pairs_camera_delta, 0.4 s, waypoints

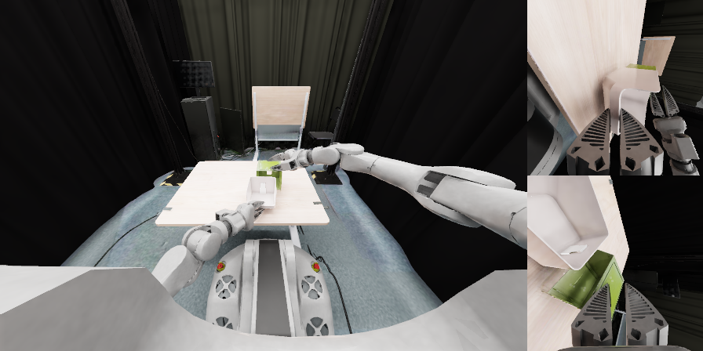R 43 -65 831, -66 5 75, -34 -91 -23, 34. L -9 141 700, 48 -12 87, 1 -99 -15, 21. Base. Camera 554, 0 -84 -55

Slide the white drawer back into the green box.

R: position x=+1 y=+4 z=+2 rotation rx=-0.3 ry=+0.2 rz=-0.4 grip=+2 | L: position x=+12 y=-1 z=+0 rotation rx=+0.1 ry=+0.1 rz=-0.1 grip=-21 | base forward=+0 left=+0 turn_left=+0.0
